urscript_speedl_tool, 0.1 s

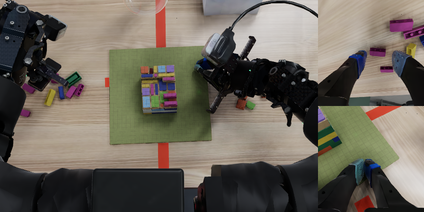R 65 836 334, -68 61 40, 51 0 86, 0. L -258 826 303, -18 98 -9, 85 11 -51, 35. Camera 849, -1 96 29, 100 1 0

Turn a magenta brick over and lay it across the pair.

speedl(in_tool([0.000, 0.000, 0.000, 0.00, 0.00, 0.00]), a=5) # right
rq_move(255) # right
speedl(in_tool([-0.025, -0.013, -0.058, -0.14, 0.94, 0.06]), a=5) # left
rq_move(159) # left
